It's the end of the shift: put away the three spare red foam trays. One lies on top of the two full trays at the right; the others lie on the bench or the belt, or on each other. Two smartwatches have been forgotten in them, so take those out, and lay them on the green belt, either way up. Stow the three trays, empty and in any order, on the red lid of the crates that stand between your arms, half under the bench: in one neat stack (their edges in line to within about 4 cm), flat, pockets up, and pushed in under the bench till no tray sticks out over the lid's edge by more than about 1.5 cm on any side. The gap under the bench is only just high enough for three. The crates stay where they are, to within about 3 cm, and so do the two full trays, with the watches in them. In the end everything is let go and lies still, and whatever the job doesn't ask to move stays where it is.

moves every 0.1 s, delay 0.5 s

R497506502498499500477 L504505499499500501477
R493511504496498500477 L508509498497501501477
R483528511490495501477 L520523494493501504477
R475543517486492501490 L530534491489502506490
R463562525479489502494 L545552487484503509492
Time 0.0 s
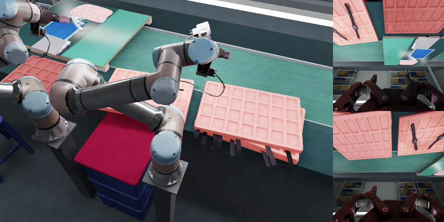C550 R547652459530556578407498537087 L377654526531556577407500538088

R454577531474486502500 L556564483480504511500
R447587535470484502500 L565574480477505512500
R443593538468483502500 L570580478475505513500
R441597540467482501500 L573584477474506513500
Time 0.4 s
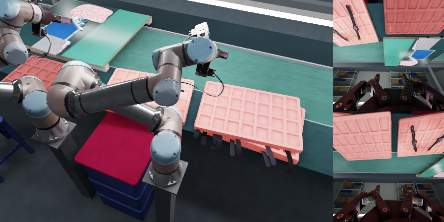C550 R545655460528558576406499535067 L379657525531558575407500538069

R439599540466482501500 L574586476473505514500
R438600540466482501500 L575587476473506514500
R437600539465482501500 L575586476473505514500
R438599539465481501500 L575586476473505514500
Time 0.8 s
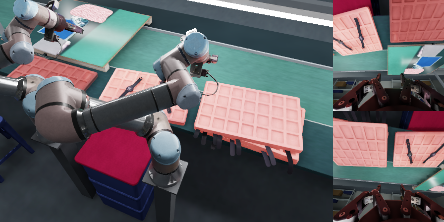C550 R535672466518573565403503524064 L391671522528571565409498541065

R438599539465481501500 L575586476473505514500
R443592535468482501500 L575585476473505514500
R447585532471484501500 L575585476473506513500
R458568525477487501500 L569578478475505512500
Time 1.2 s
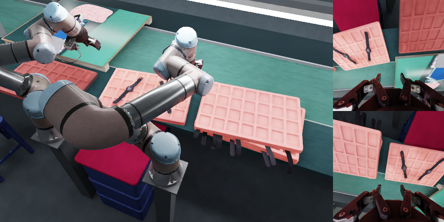C550 R521695476508589544400505508064 L409691516521586546411497546065

R467552519482490501500 L563571480477505511500
R479534512488494500500 L549556484482504509500
R487520507493496500500 L538542488487503507500
R493511504496498500500 L525527492492502504500
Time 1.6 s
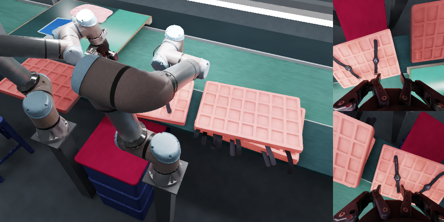C550 R507718486502598518400503492064 L427712511512596525413498550065

R497505502 L515516495495501502500
R499503501 L508508497
L505504499
L503501500
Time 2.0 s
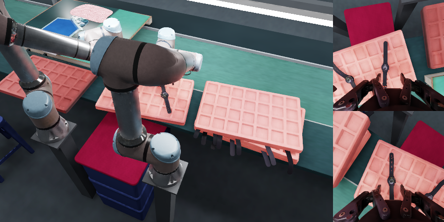C550 R498732491500600502402500483064 L442729506503600505416499554065

L502500500
hold
hold
hold
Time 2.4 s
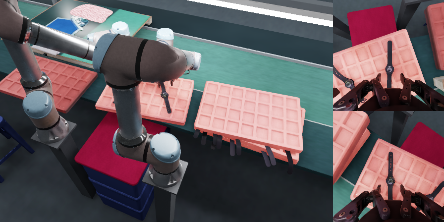C550 R497734491500600500402500481064 L446734504500600500416500555065

hold
hold
R500506499 L499507500
R499512499 L499513500
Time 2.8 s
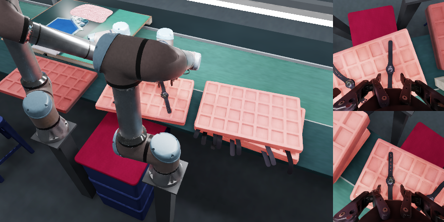C550 R497734491500600499402500481064 L447734504500600499416500555065

R498527498500501500500 L498529499501500501500
R498541497 L496544499
R498545497 L496547499
R498545497 L497547498
R498539498 L497540498
R498533498 L498534498
R499523499 L499524499
R499515499 L499515499
